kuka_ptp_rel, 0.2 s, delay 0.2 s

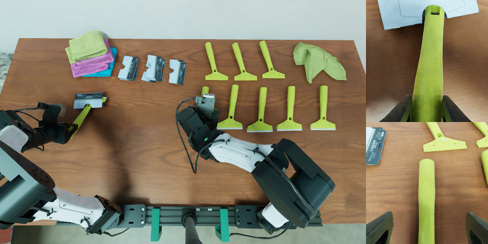R joints 44 105 48 9 43 36, 376 -51 83, 82 -15 -55, -17 -99 3, 65. L joints 45 106 60 -32 35 54, 307 441 61, 53 -27 -80, -22 -96 17, 26. Camera 64 34 794, 34 -1 -94, 0 -100 1

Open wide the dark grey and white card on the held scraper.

R: PTP_REL {A1 -2.73, A2 -2.62, A3 1.65, A4 -6.69, A5 -9.03, A6 -7.74}
R: GRIP(65.6)
L: PTP_REL {A1 -4.37, A2 1.22, A3 1.74, A4 -6.52, A5 1.05, A6 9.16}
L: GRIP(0.0)
